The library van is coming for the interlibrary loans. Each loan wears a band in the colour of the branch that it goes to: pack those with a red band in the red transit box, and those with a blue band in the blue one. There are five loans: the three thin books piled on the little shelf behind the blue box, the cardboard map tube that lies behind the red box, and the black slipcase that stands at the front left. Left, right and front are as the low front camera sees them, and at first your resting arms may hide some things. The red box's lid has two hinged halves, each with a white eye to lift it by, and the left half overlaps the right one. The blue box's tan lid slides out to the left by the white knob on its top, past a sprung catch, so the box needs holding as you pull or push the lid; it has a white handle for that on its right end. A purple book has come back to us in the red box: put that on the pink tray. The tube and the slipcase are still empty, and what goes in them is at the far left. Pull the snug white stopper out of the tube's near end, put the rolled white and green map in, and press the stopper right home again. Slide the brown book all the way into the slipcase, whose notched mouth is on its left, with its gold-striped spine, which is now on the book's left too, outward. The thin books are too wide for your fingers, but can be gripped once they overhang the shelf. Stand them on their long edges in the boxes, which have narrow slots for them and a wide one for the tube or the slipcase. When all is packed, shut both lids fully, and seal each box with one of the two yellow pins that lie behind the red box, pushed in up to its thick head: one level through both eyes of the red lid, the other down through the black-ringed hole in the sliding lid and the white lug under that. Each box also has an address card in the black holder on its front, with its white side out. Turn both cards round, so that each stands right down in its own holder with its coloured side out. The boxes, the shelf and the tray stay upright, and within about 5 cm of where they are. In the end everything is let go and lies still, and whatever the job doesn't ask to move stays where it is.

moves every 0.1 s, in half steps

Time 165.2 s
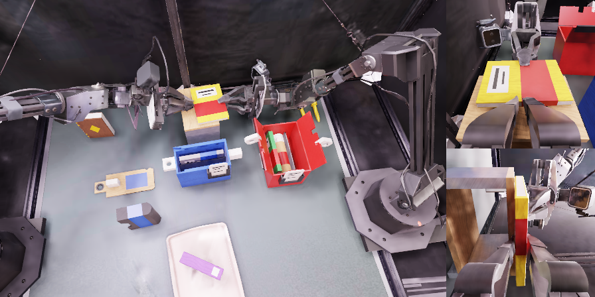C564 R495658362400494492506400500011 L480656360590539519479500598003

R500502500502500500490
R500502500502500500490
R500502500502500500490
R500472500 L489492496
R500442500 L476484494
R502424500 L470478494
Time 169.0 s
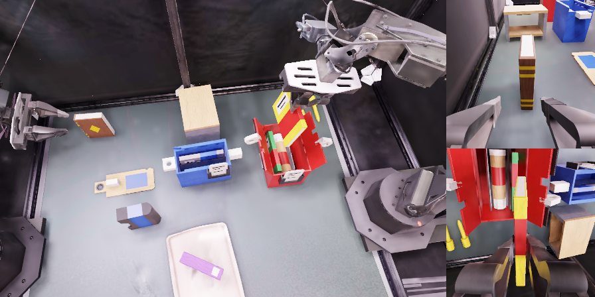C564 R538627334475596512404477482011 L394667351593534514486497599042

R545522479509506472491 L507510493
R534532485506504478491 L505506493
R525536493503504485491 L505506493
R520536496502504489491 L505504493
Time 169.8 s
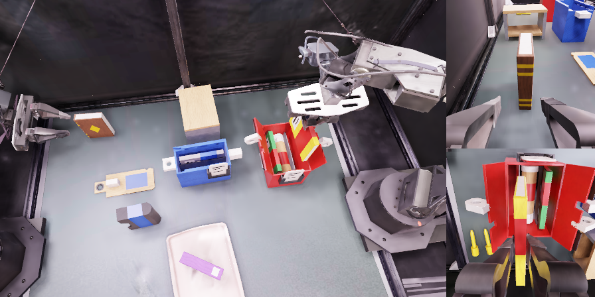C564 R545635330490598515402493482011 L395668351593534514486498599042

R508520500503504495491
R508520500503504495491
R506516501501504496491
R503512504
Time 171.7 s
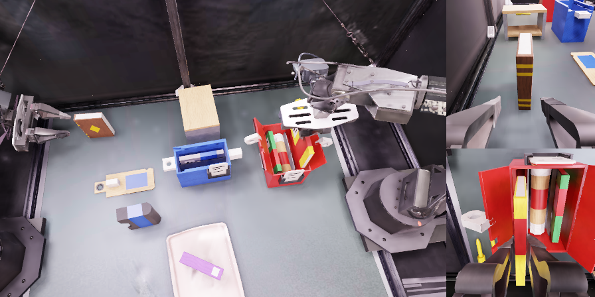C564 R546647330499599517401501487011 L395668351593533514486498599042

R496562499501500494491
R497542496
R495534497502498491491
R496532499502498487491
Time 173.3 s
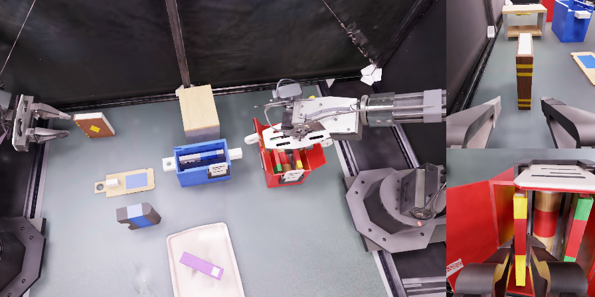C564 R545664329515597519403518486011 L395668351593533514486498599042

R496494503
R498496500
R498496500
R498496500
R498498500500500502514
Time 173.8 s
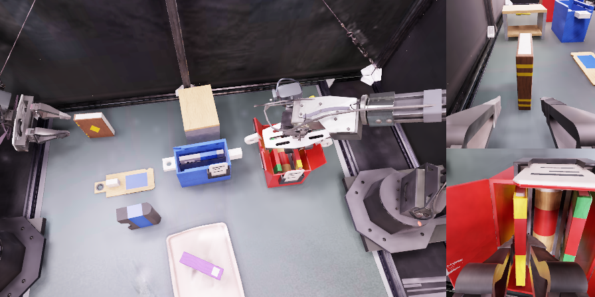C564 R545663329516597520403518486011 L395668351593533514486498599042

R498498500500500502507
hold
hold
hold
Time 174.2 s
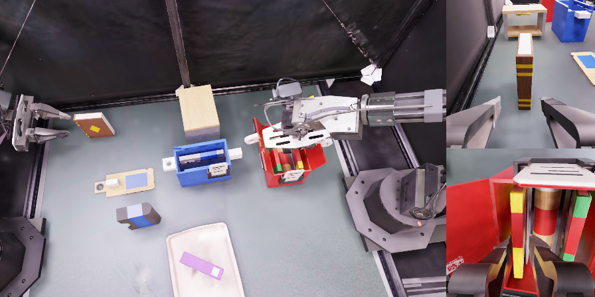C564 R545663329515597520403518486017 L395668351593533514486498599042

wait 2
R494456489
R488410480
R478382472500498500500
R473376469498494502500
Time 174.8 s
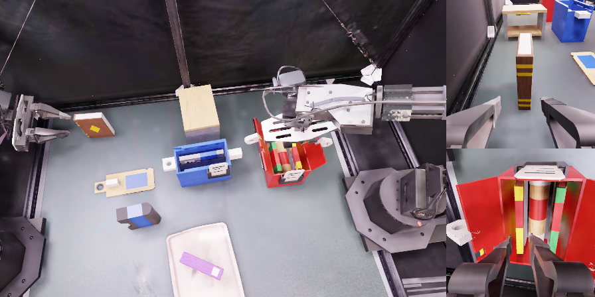C564 R542648326514597520402517487017 L395668351593533514486498599042

R459406467499480506500
R444436466502466508500
R456466476501472506500
R455486476502470508531
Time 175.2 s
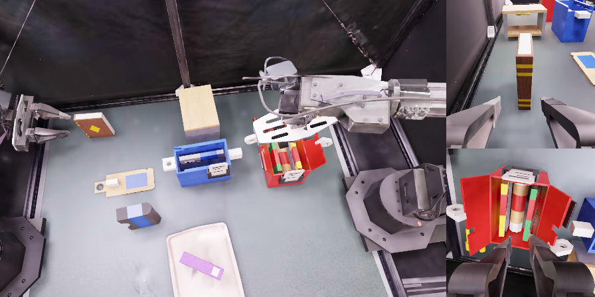C564 R534637321506597522405512472023 L395668351593533514486498599042

R449500478502464508531
R436504474504458509518
R431504473504456511500
R431504473504456511500
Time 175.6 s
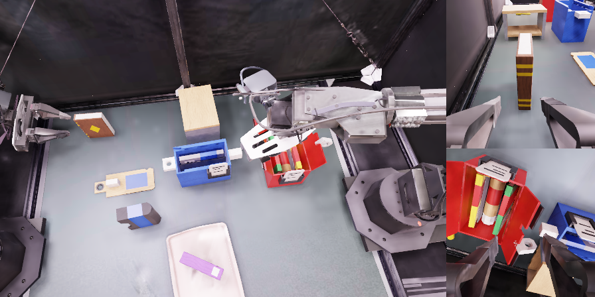C564 R524637316494597524414507450047 L395668351593533514486498599042

R431506473503456514500
R431506473503456514500
R431506471503456514500
R431504469504454511500
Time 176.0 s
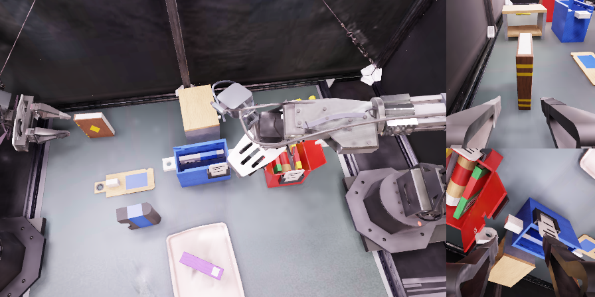C564 R514637312481596523428502431047 L395668351593533514486498599042

R431504469504454511500
R429504469503456514500
R428504467501456514500
R430504467503456514500
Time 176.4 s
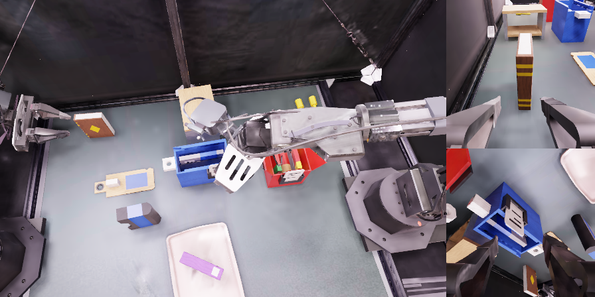C564 R501638306467593517452499412047 L395668351593533514486498599042

R430504467503456514500
R430502467503456514500
R430502467501456514500
R430502467501458514500
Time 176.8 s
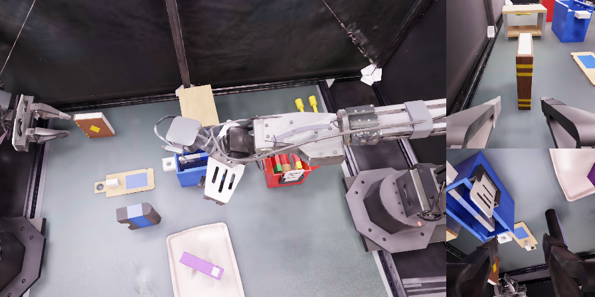C564 R490639301456590508479498402047 L395668351593533514486498599042

R430502467501458514500
R430502467501458516500
R429502469501458516500
R425508470501460514500
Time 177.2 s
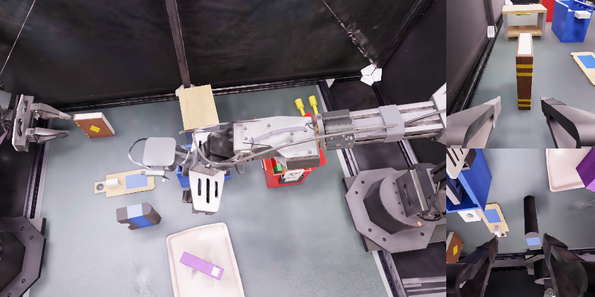C564 R478640294449586496507499400047 L395668351593533514486498599042

R426514476501466514500
R444512485500476510500
R456518492497488507500
R465522497497494505500
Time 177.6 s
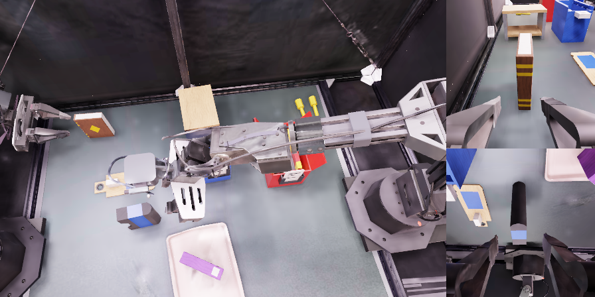C564 R469644290446583488522500402047 L395668351593533514486498599042

R467522500
R472518502
R476514501
R480510502501498504500
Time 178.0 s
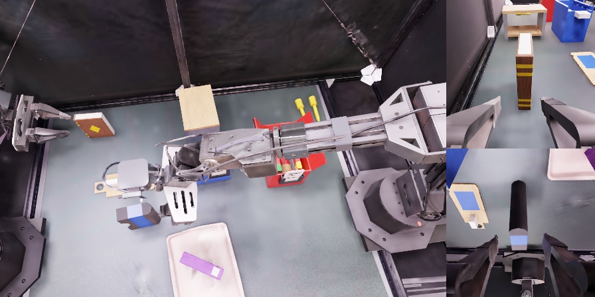C564 R466649290446583488522500402047 L395668351593533514486498599042

R482506502
R484506499
R484506499
R484506499
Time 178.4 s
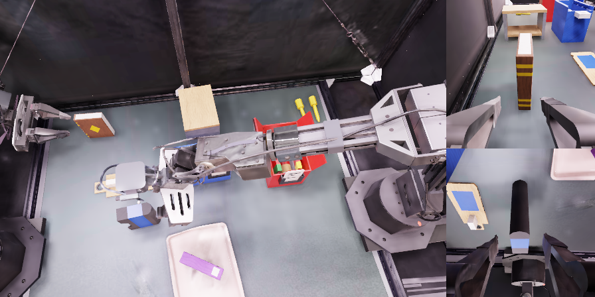C564 R464651290446583488523500403047 L395668351593533514486498599042

R487500498
R490498500
R492494500
R493492497
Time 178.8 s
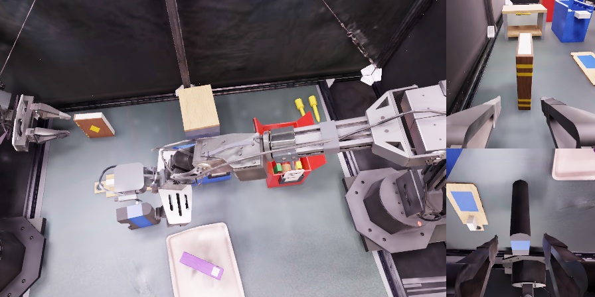C564 R463652290446583488522500403047 L395668351593533514486498599042

R493492497
R494492499
R496494501
hold
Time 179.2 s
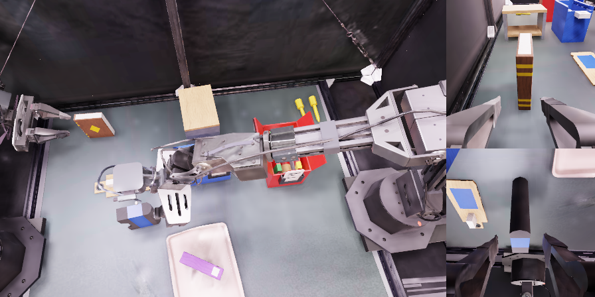C564 R462651290445583487523500403047 L395668351593533514486498599042

hold
hold
R485516497 L516502501
R477532496 L529504502
R475538495500498500500 L535506503
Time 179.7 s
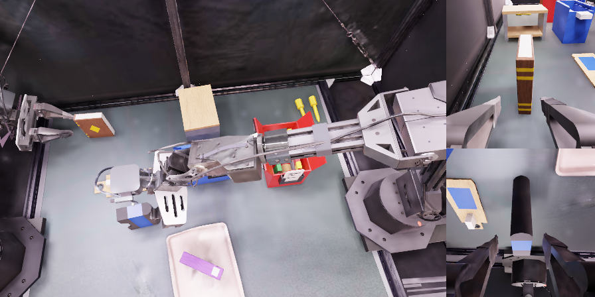C564 R460653290445582487523500403047 L397668351593533514486498599042

R480530494 L531504502
R482526493 L523506502
R487522494 L517506503
R489516494 L515508501
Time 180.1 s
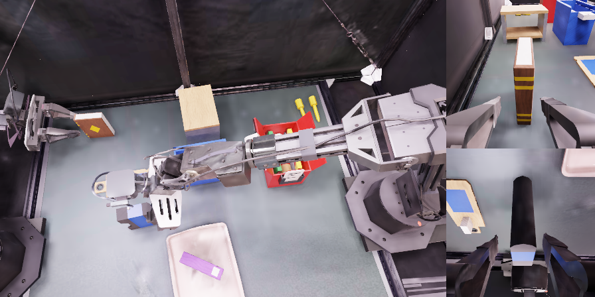C564 R457659289445582487523500403047 L402669351593533514486498599042

R491514494 L513506502
R490514492 L513506502
R490514492 L513506502
R492512491 L513506502
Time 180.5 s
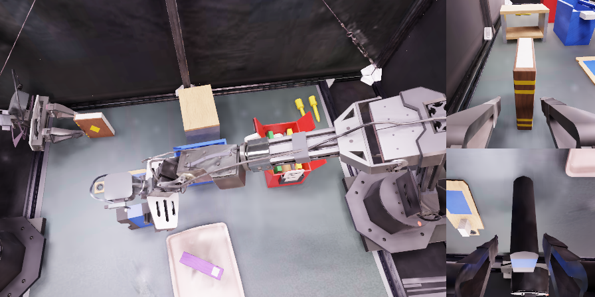C564 R455661289445582487523500403047 L404670352593533514486498599042

R496508493 L509504502
R498502492
R498500492
R500500492
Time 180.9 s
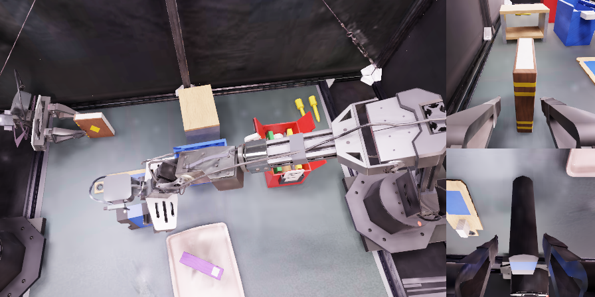C564 R454662289445582487523500403047 L405670352593533514486498599042

R501500494
hold
hold
hold
hold
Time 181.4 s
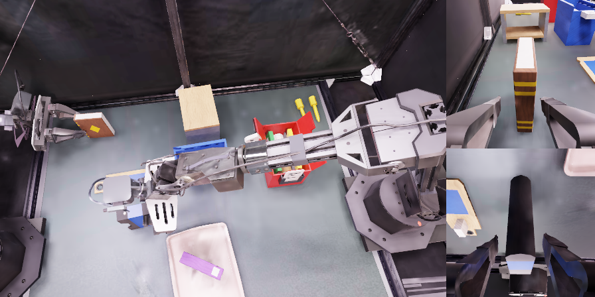C564 R454662288444582487524501403047 L405670352593533514486498599042

R500500502500500500470 L500500498500500500468
R500500502500500500470 L500500498500500500468
R500502502500500500482 L500500500500500500480
R500500502500500500491 L498500500502500500490
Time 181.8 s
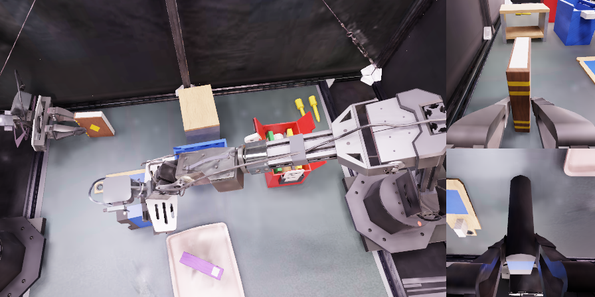C564 R454662288444582487524500403027 L405670352593533514486498599021

R500500502500500500491 L500500500500500500490
R500500502500500500491 L500500498500500500490
R500454502 L498456500
R502408500 L500414500
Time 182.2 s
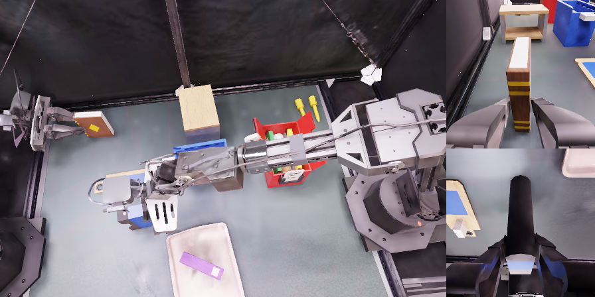C564 R455660288446583486525500403027 L405667351593534513486500599020

R503372514499502504490 L502380500503500504490
R505352526500504510490 L509370494503500505490
R520370557497508515490 L527376482503502516490
R531390586496510519490 L541384471502502522490
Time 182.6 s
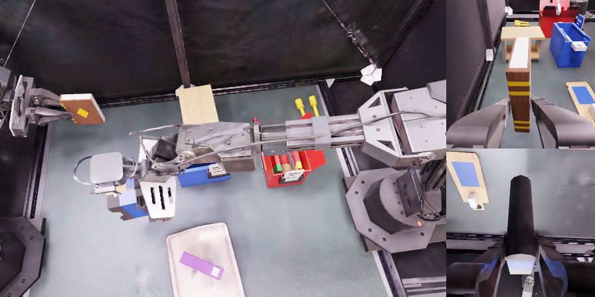C564 R457640292442580486524501403027 L408647349591539513485500599020

R536420599496510521490 L546406466503500526490
R535446593496510519490 L545426469503500528490
R534460579495510517490 L543436471502498528490
R524474548496506511490 L527456484504500518490
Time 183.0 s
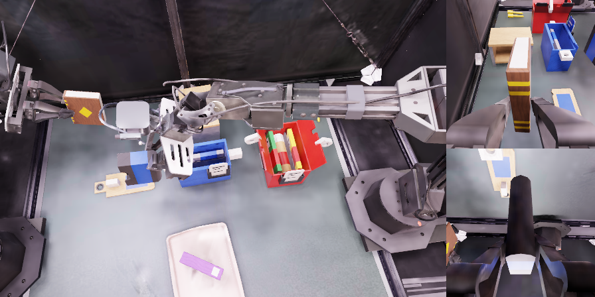C564 R462631307433573488519501402027 L416635342584553511486501599020

R523478546497506515490 L528452488506500519490
R529484551494504522490 L532446486505498524490
R531480565493506526490 L543434481505498526490
R529486564491508528490 L549430478507500527490
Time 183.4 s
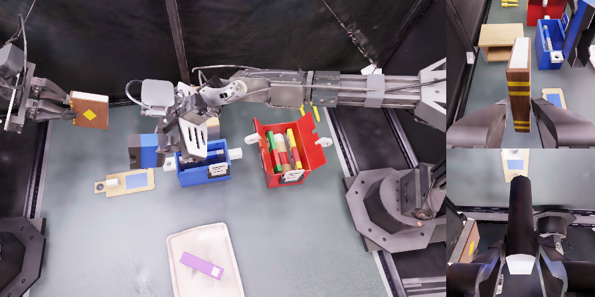C564 R466628316424564487519503402027 L422628337575565510485502599020

R527492552492508530490 L547430478505500527490
R524496538489506529490 L545430481507498527490
R523500534487506529490 L545428481507498527490
R521502535487504529490 L547426478507500527490
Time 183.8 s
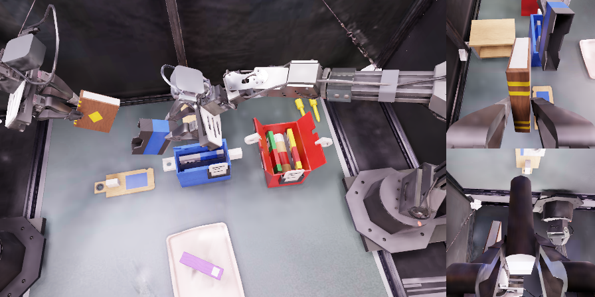C564 R470628323414549486518505402027 L430619331562578509485501599020

R521502533485506529490 L547428478507500525490
R521502533485504529490 L549446488508500519490
R520500529485504529490 L548466497507500513490
R517500525487502525490 L544478504504498509490
